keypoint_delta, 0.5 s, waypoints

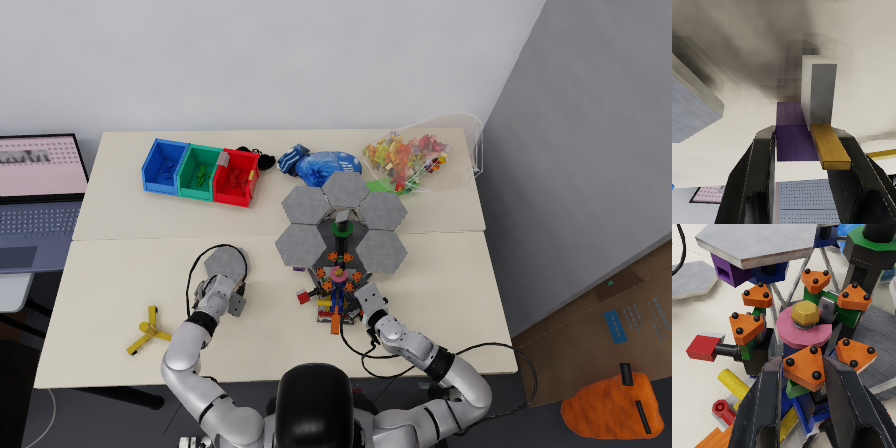R 45 953 336, -54 35 76, 81 -1 58, 22. L -333 1065 356, -51 84 19, -34 1 -94, 24. Camera 1102, 1 88 47, 100 -1 0

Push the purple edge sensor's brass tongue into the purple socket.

R500508500517500513482500488 L500500500508500522492500477
